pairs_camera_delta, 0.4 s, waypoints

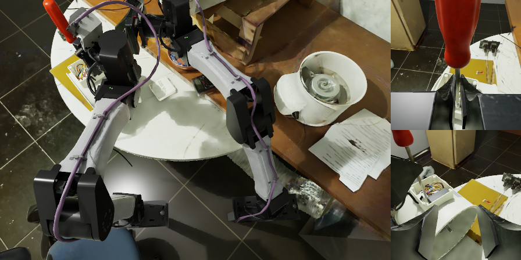R -221 -267 656, -100 -3 2, 4 -92 40, 56. L -305 -208 616, -84 -50 22, 55 -77 34, 5. Camera 798, 0 -38 -92

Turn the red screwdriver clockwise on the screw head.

R: position x=+0 y=+0 z=+0 rotation rx=-0.2 ry=+0.3 rz=-0.2 grip=-1 | L: position x=+0 y=+0 z=+1 rotation rx=-0.3 ry=+0.9 rz=+2.2 grip=-5
